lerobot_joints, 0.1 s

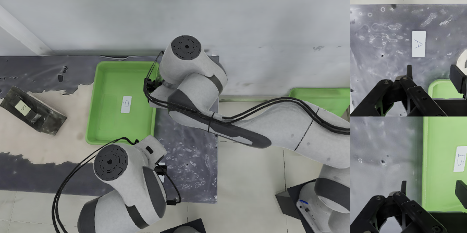R joints 35 18 3 -81 9 116 57, 552 178 148, 12 32 -94, 36 87 34, 69. L joints 17 -46 -13 -134 -10 88 29, 306 289 186, 0 0 -100, 37 93 0, 55. Camera 210 134 999, 28 2 -96, -32 -94 -12
{"right_j1.pos": 35.5, "right_j2.pos": 18.0, "right_j3.pos": 3.2, "right_j4.pos": -81.4, "right_j5.pos": 9.4, "right_j6.pos": 115.8, "right_j7.pos": 56.8, "right_grip.pos": 79, "left_j1.pos": 17.4, "left_j2.pos": -46.4, "left_j3.pos": -12.8, "left_j4.pos": -134.0, "left_j5.pos": -10.1, "left_j6.pos": 88.2, "left_j7.pos": 28.5, "left_grip.pos": 63}

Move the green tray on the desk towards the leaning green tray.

{"right_j1.pos": 36.1, "right_j2.pos": 21.3, "right_j3.pos": 3.6, "right_j4.pos": -83.4, "right_j5.pos": 8.9, "right_j6.pos": 121.4, "right_j7.pos": 56.9, "right_grip.pos": 78, "left_j1.pos": 17.4, "left_j2.pos": -46.4, "left_j3.pos": -12.8, "left_j4.pos": -134.0, "left_j5.pos": -10.1, "left_j6.pos": 88.2, "left_j7.pos": 28.5, "left_grip.pos": 62}
